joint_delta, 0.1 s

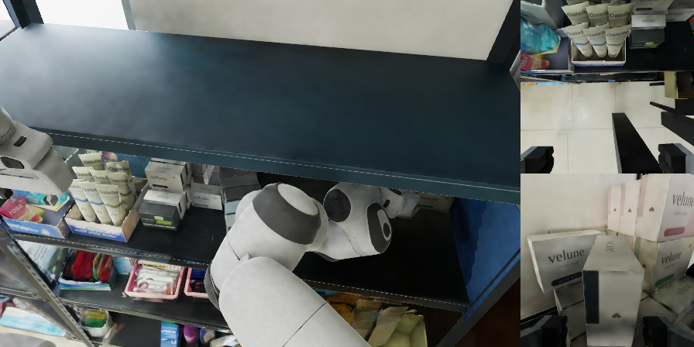R joints 54 81 -53 -111 37 203 91, 693 -325 88, 76 -52 -39, -56 -83 1, 55. L joints 9 -40 11 -160 8 121 59, 305 388 311, 2 -1 -100, 0 -100 1, 77. Camera -72 -110 837, 69 12 -71, 18 -98 0

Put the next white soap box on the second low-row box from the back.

R509454518456479517495501
